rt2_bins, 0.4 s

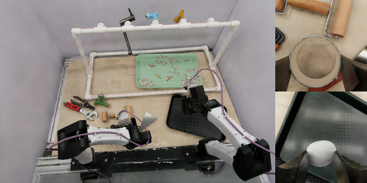R 233 -253 89, 53 7 -85, 12 -99 -1, 42. L 150 112 61, 73 24 -63, 30 -95 -1, 80. Camera -155 42 971, 51 -2 -86, -7 -100 -2

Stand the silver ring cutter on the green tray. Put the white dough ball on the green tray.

0 157 147 125 127 132 137 155 141 125 144 129 129 110 47
